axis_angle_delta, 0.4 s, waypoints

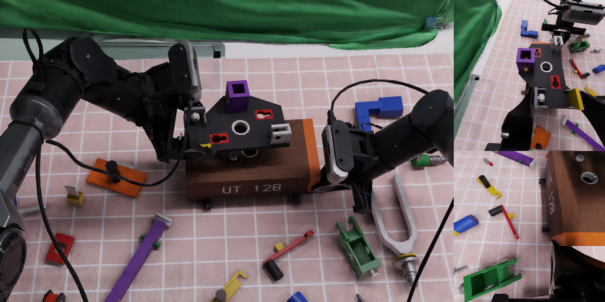R 414 -120 31, -5 61 -79, 100 9 0, 7. L 445 67 139, 10 -64 -76, -98 -17 2, 71. Camera -1 14 861, 49 1 -87, 3 -100 0

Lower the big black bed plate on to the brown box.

right position: 0.0 0.0 0.0; rotation: -0.20 0.21 0.96 0.1; gripper: 0.0
left position: -0.2 -1.6 -1.8; rotation: -0.70 -0.29 -0.65 4.8; gripper: 3.0
